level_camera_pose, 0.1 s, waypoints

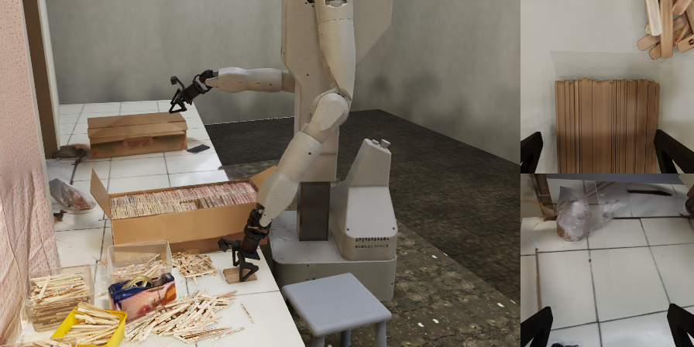R -393 530 2317, -80 60 5, -6 -15 99, 89. L -73 941 1597, -35 94 0, -25 -9 96, 89. Base. Camera 969, 0 34 94, 100 0 0
R402632829420560505494485599089 L482735649465594500475491596089 B500500500

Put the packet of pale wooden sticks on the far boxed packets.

L481735650467594499474491596089 B499500500
